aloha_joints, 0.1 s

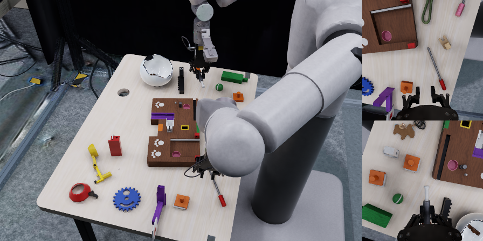R joints 47 51 -75 -88 -11 6 64, 358 -230 89, -6 20 -98, 90 43 3, 15. L joints -85 57 134 -124 -54 52 4, 242 219 93, 11 -3 -99, -98 -15 -11, 25. Camera 167 853 984, 17 -67 -72, -97 -24 0
[-1.483, 0.997, 2.335, -2.167, -0.935, 0.907, 0.063, 0.36, 0.813, 0.890, -1.316, -1.537, -0.183, 0.104, 1.122, 0.21]

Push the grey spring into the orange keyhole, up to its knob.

[-1.501, 1.003, 2.325, -2.175, -0.855, 0.903, -0.007, 0.36, 0.829, 0.890, -1.320, -1.601, -0.193, 0.125, 1.126, 0.00]
